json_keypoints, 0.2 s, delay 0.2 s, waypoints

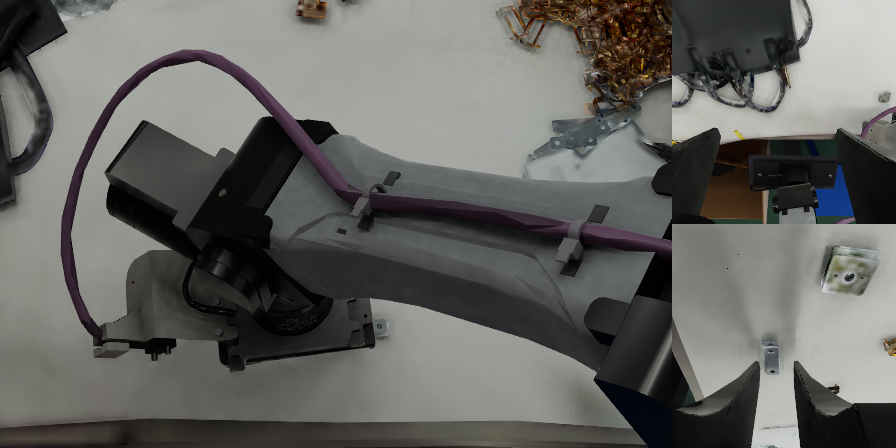R 175 3 26, 1 1 -100, 99 13 1, 25. L 270 305 306, 44 0 -90, 2 -100 1, 87. Camera 0 -2 703, 35 2 -94, 0 -100 -2
{"right": {"points": [174.6, 2.3, 145.7, 153.2, 0.6, 25.5, 197.7, 6.3, 25.8]}, "left": {"points": [217.0, 304.8, 414.0, 271.3, 251.4, 307.0, 268.7, 358.4, 305.8]}}

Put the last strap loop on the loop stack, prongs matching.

{"right": {"points": [183.7, -10.0, 185.6, 159.5, -2.3, 65.4, 211.3, -10.8, 65.9]}, "left": {"points": [216.9, 304.9, 414.1, 271.3, 251.5, 307.1, 268.9, 358.5, 306.0]}}
